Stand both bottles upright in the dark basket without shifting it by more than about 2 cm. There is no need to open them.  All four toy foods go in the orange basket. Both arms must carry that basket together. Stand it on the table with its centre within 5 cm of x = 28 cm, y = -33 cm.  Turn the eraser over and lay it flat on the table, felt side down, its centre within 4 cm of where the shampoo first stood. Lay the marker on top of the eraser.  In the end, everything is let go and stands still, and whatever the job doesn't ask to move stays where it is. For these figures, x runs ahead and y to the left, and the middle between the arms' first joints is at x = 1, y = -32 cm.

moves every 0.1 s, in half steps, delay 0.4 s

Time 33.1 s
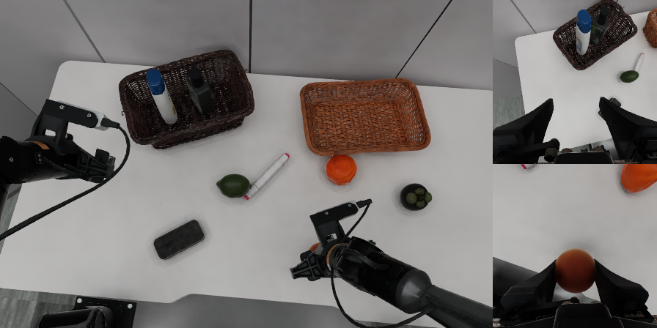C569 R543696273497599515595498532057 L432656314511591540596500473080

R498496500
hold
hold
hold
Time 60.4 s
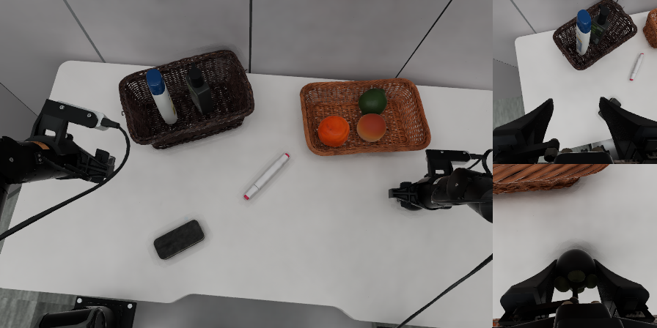C569 R601708308501598518600500497057 L432656314511591540596500473080

R494444501500502500490
R490410505502506498490
R489404513506508497490
R487418515506506497490
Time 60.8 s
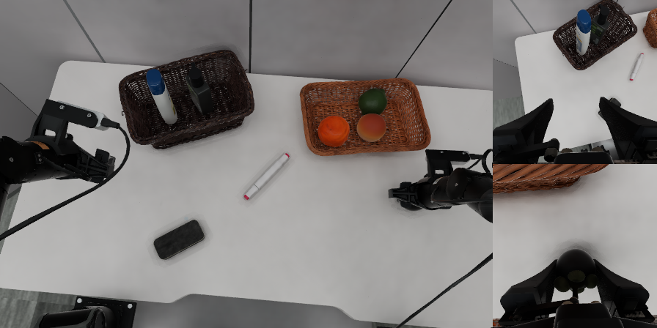C569 R601708308501598518600500497057 L432656314511591540596500473080

R491450511506502497490
R495470507
R498480502
R500482504
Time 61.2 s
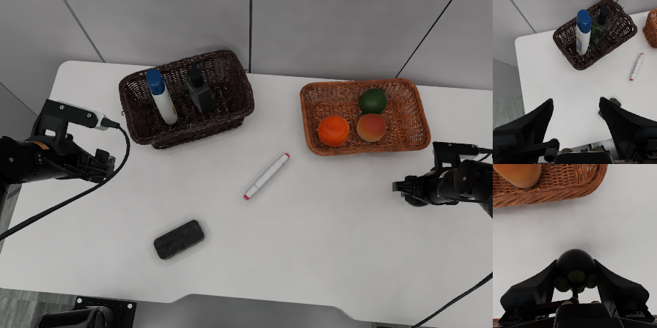C569 R600697309502598518600500492057 L432656314511591540596500473080

R498482504
R498482504
R498484504
R500490502
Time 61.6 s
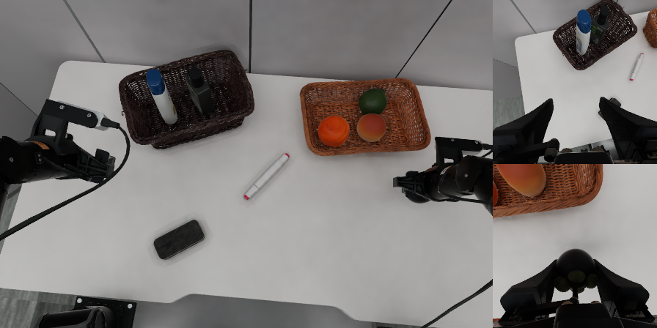C569 R599695309502598518600499491057 L432656314511591540596500473080

R500496500
hold
hold
hold
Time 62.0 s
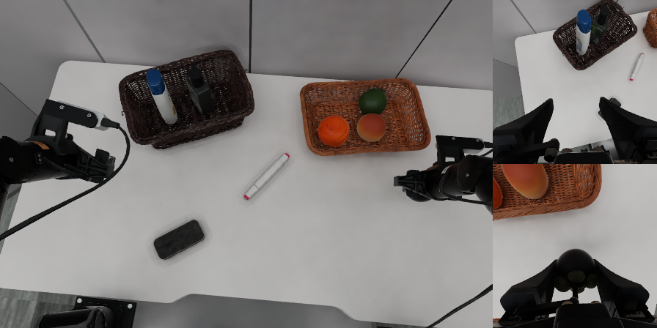C569 R599693309503598519600499492057 L432656314511591540596500473080

R495486509500504500490
R489472515502506500490
R468450545506510499490
R450436571508514499490
R432444596510518499490
R423462607510522499490
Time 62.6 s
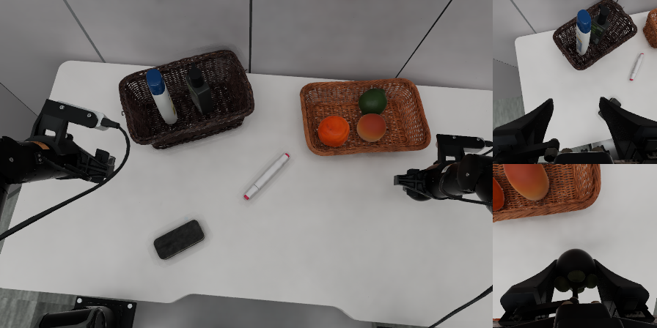C569 R598692310503598519600499491057 L432656314511591540596500473080

R419486610506522499490
R418496612506522499490
R420500614506522499490
R420500614508524497490
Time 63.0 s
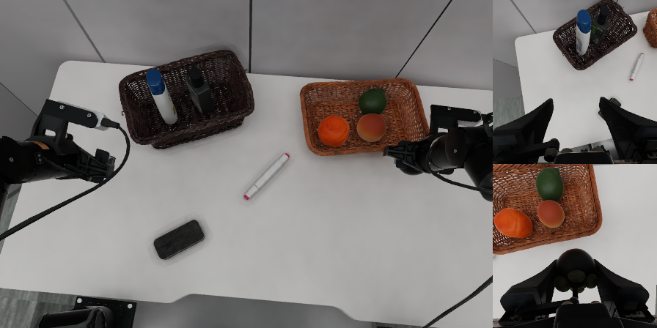C569 R588680326506596527598498483057 L432656314511591540596500473080

R422506613508524497490
R422514611508524497490
R441556586506522497490
R459594560506522497490
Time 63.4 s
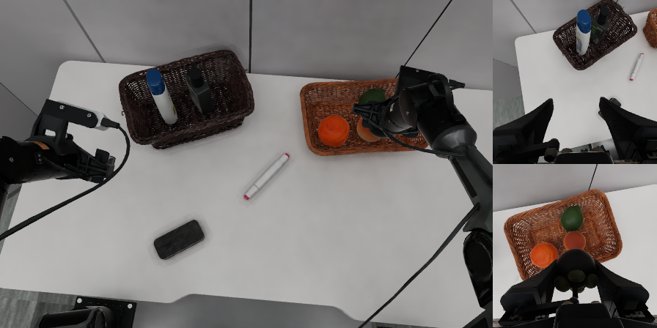C569 R574678346510594531596499471057 L432656314511591540596500473080

R483618530506520497490
R495624516508520497490
R501596510506512499490
R503574506504506500490
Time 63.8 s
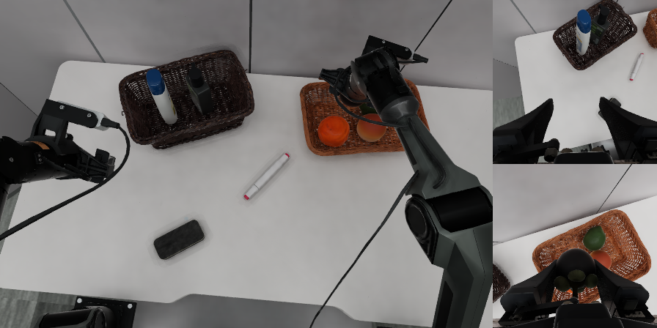C569 R563683362516592535591499459057 L432656314511591540596500473080

R500548504
R500534502
R500526500500498500517
R502522500498498500517
